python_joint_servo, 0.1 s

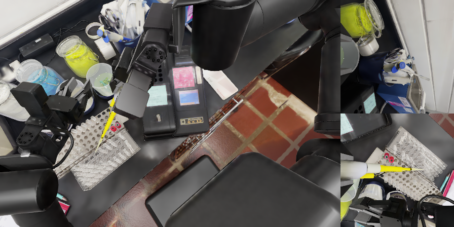R joints -110 -44 87 -130 -28 43 56, 395 4 254, 25 43 -87, 69 56 47, 29. L joints -26 29 -8 -130 39 69 -15, 516 92 194, 67 -66 -34, -70 -71 0, 39. Camera 160 26 674, 26 -19 -95, -58 -81 0
right.servo_j([-1.925, -0.768, 1.520, -2.274, -0.487, 0.753, 0.986])
right.gripper.move(0.029)
left.servo_j([-0.450, 0.499, -0.143, -2.263, 0.682, 1.196, -0.261])
left.gripper.move(0.039)

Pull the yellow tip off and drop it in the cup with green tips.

right.servo_j([-2.008, -0.794, 1.589, -2.133, -0.302, 0.459, 1.124])
right.gripper.move(0.000)
left.gripper.move(0.038)
